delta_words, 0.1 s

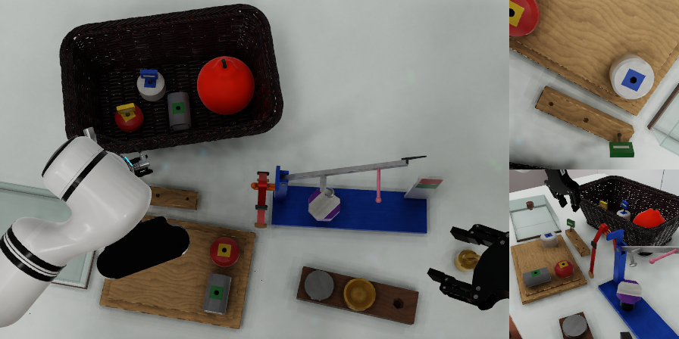R 231 853 154, -65 64 40, 53 0 85, 51. L -178 928 275, -11 95 30, -94 0 -35, 35. Camera 1025, 0 96 29, 100 0 0

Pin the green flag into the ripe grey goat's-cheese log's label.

R right 0 tipaway 0 open 1 L right 2 down 11 near 2 tipnear 1 open 1
